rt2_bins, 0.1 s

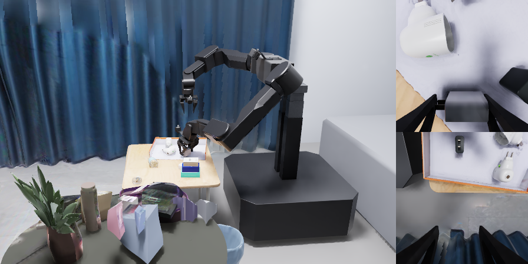R 402 -265 204, -1 0 -100, 100 0 -1, 52. L 439 -81 31, 24 -26 -94, -74 -67 0, 61. Camera 575 1781 824, -10 -93 -34, -99 11 0

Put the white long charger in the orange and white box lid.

0 128 128 128 128 128 128 119 128 128 128 128 128 128 119
